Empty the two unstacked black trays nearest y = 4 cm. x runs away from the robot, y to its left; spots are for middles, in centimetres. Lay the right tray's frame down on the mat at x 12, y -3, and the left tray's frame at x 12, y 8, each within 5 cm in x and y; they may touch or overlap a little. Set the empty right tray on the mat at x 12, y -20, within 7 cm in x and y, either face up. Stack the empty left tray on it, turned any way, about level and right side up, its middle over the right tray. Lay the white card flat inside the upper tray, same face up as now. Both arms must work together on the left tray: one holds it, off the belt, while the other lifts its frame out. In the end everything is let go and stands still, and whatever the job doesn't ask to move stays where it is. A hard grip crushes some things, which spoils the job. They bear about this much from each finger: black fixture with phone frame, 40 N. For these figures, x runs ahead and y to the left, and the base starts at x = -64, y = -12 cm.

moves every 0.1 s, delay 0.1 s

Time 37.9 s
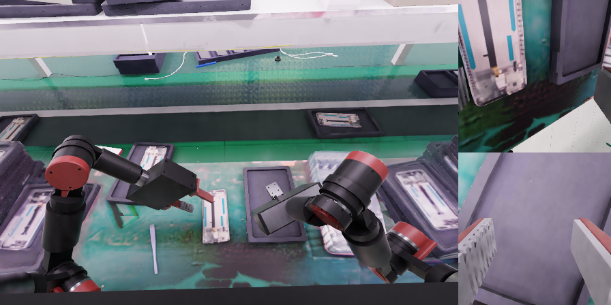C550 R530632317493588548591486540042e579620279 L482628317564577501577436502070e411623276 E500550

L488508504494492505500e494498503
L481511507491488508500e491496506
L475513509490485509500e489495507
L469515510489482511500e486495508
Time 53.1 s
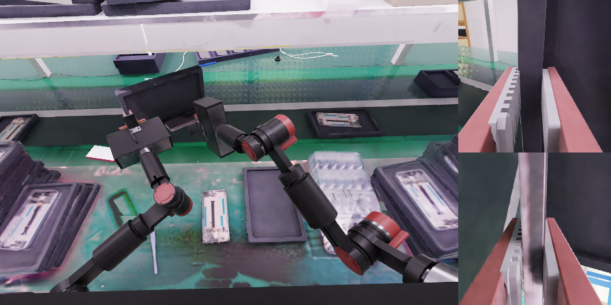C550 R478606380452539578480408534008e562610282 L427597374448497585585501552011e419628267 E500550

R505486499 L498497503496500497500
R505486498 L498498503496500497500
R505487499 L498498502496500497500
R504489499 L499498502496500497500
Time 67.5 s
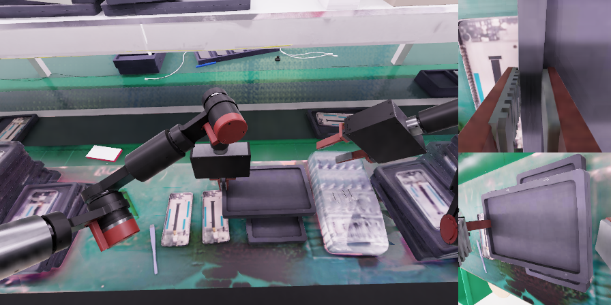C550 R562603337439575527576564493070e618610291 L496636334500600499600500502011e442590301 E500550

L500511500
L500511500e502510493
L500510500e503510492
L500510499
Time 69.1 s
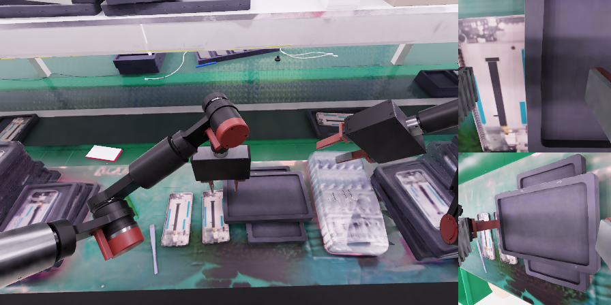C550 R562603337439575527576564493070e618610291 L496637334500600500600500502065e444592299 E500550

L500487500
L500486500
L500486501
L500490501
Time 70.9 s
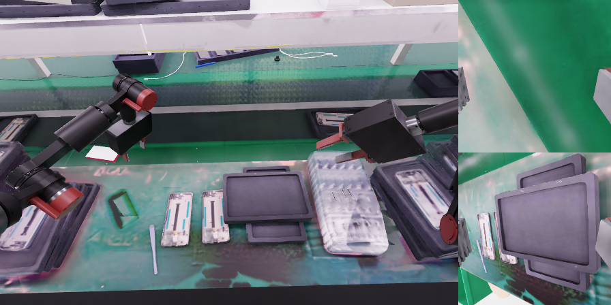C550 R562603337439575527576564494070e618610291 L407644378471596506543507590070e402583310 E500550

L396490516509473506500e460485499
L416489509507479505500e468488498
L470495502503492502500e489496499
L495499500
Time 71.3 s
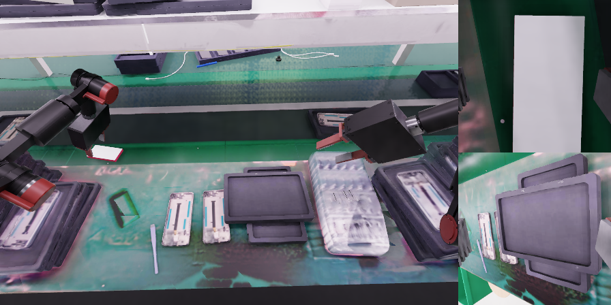C550 R562603337439575527576564493070e618610291 L378641382463593506517500598070e392579310 E500550

hold
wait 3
L502505502500501500500
L504509503
L506510504500501500500
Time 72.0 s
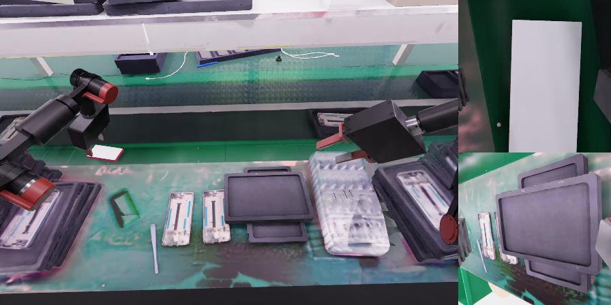C550 R562603337439575527576564493070e618610291 L379642383464593507518500598070e393579310 E500550

L506510504500502500500
L505510504
L504511503
L503511502
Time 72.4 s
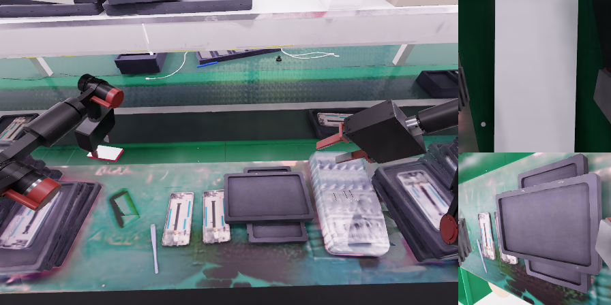C550 R562603337439575527576564493070e618610291 L381647385464593507519500598070e395579310 E500550

L502511501
L501511501
L500511500
L500507500
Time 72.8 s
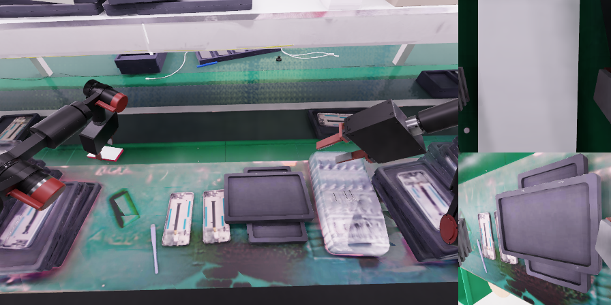C550 R562603337439575527576564493070e618610291 L382651386464593508520500598070e398579311 E500550

L500503500500501500494
L500501500500501500494
L500501499500500500488
L500501500500500500488
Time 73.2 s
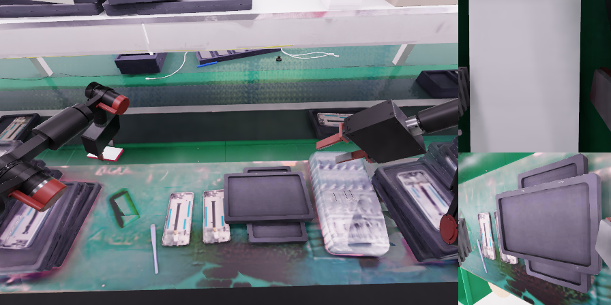C550 R562603337439575527576564493070e618610291 L382652386465593508520499598063e398580311 E500550

L500501500500500500488
L500500500500500500488
L500494500500500500488
L500490500500500500494
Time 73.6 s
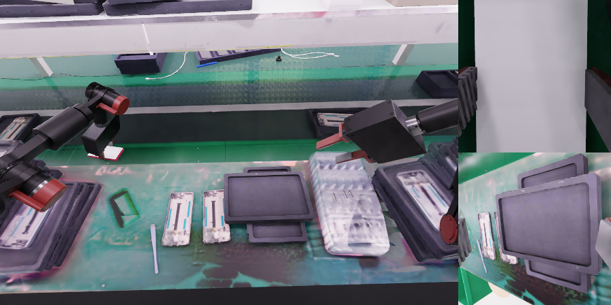C550 R562603337439575527576564493070e618610291 L383652386465593508521500598055e397580310 E500550

L499488498500500500494
L500487496500500500494
L500487496500500500504
L500487496
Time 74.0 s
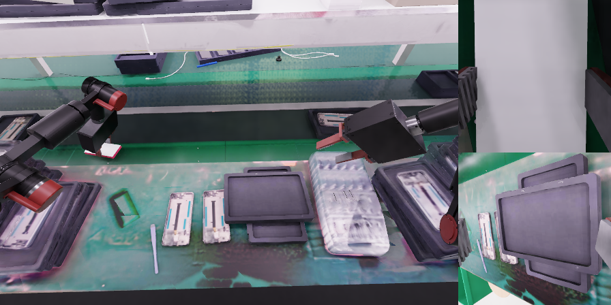C550 R562603337439575527576564493070e618610291 L382646385464593508522500598055e395580310 E500550

L499491497
L499497499
Le504503499
hold
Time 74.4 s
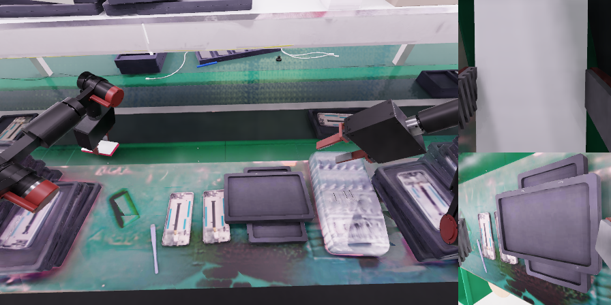C550 R562603337439575527576564493070e618610291 L381643384464593508521499598055e394580310 E500550

hold
hold
hold
hold
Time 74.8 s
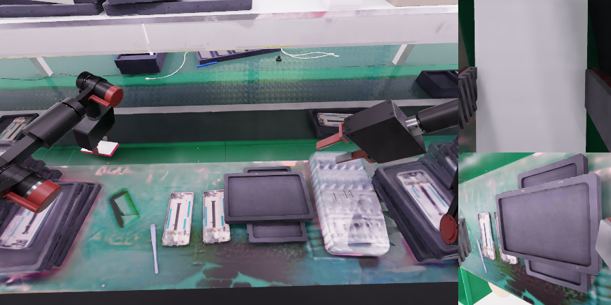C550 R562603337439575527576564493070e618610291 L382644384464593508521499598055e395581309 E500550

L503500500500501500500e501501500
L509500501499505500500e503501500
L519501503498510499500e506501501
L529502504497514498500e508502501
L539502504497519497500e510503501
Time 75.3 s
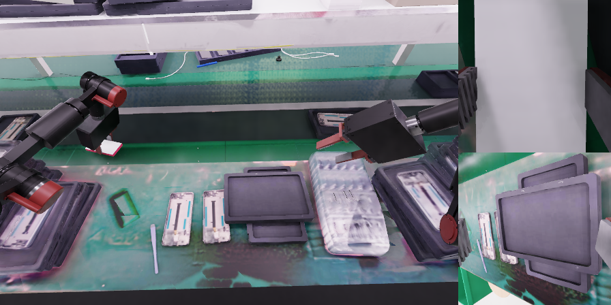C550 R562603337439575527576564493070e618610291 L388644385466594510534502594055e397581310 E500550

L548502504497523497500e512504500
L554502503496526497500e515503501
L562501501496530496500e517503501
L567501497496532496500e517504500
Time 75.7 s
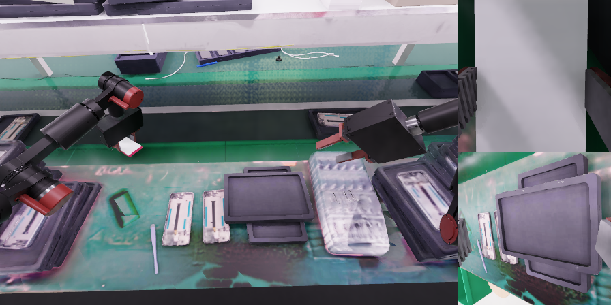C550 R562603337439575527576564493070e618610291 L408644386475595516563504577055e402583310 E500550

L573500493496535497500e519504500
L577498489497537497500e520504499
L577497484498538496500e520505498
L580495478498540496500e521505498
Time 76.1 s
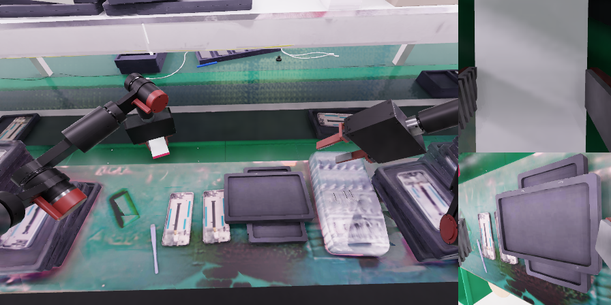C550 R562603337439575527576564493070e618610291 L443644383492597521597503525055e411584310 E500550

L578494474499539497500e522503498
L577492469500540496500e521503497
L576490464500541496500e521503497
L571489461501539496500e522501497
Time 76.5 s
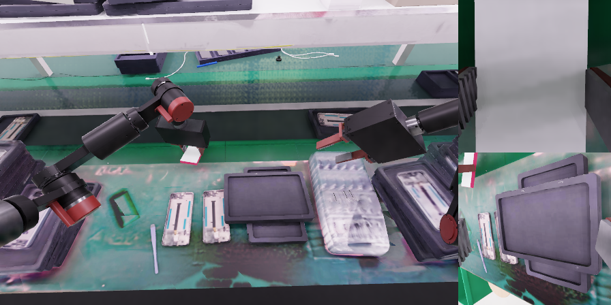C550 R562603337439575527576564493070e618610291 L476640370510598520593498464055e420586309 E500550

L566487459502537496500e520502496
L562487456503536496500e519502496
L555486457503534496500e517501496
L549486457503532496500e516501496
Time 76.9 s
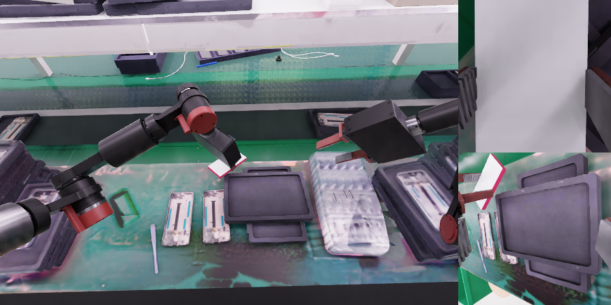C550 R562603337439575527576564493070e618610291 L500635355523596515565496424055e427586308 E500550

L543486459504529495500e514501496
L534488464504525496500e512502496
L528489468503521497500e511500496
L522491473502516497500e509500497
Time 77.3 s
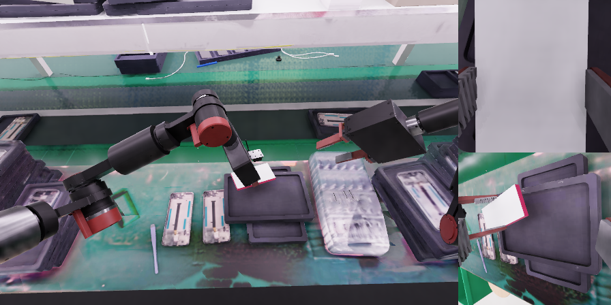C550 R562603337439575527576564493070e618610291 L518630339533594508528499404055e433586306 E500550

L516493481502512498500e506500498
L509496489501507499500e504500499
L504498496e501500499
hold
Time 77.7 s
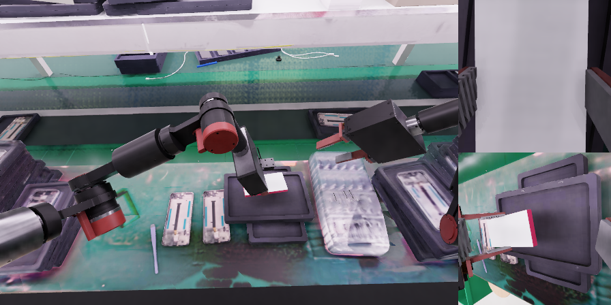C550 R562603337439575527576564493070e618610291 L523628332536593505513500401055e435586306 E500550

hold
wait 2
L500505501
L500510500
L500511500e506518488
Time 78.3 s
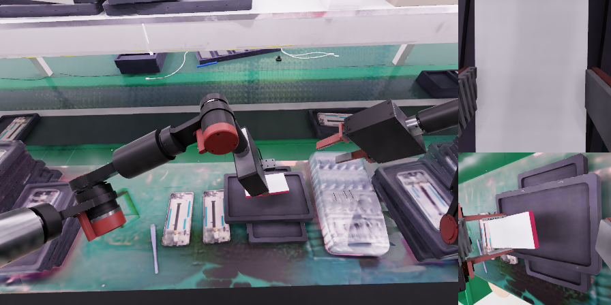C550 R562603337439575527576564493070e618610291 L524629331537593504512500401055e436588304 E500550

L500512500e509521485
L501512498
L500512499
L500512500e506515488
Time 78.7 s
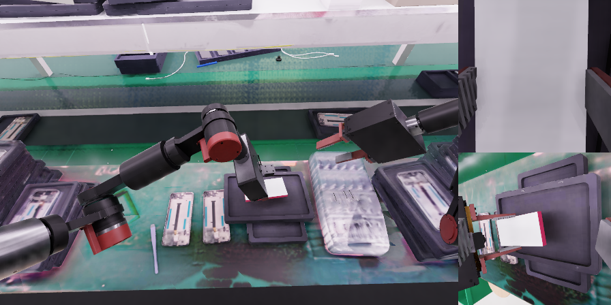C550 R562603337439575527576564493070e618610291 L524634331537593504513500401055e438594300 E500550

L500511500e508517485
L500512500
L500512499
L500511500
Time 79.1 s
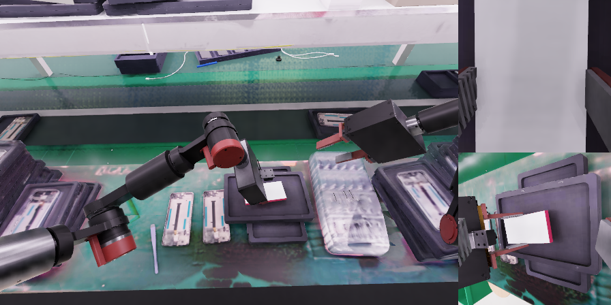C550 R562603336439575527576564493070e618610291 L524639331537593504512500401055e440598297 E500550

L500511500e506512488
L500507500500500500515e508511487
L501503498500500499515
L500500500500500500509
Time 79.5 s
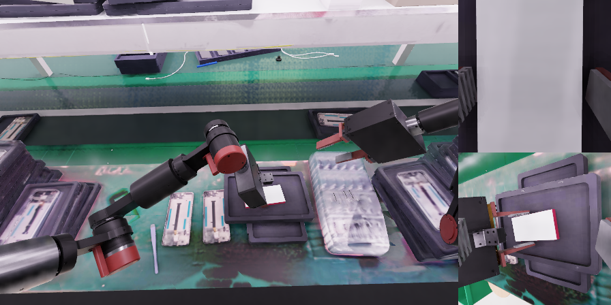C550 R562603336439575527576564493070e618610291 L524643331537593505512500401065e442601293 E500550

hold
L500493500e506501496
L500488500e507499496
L501491500
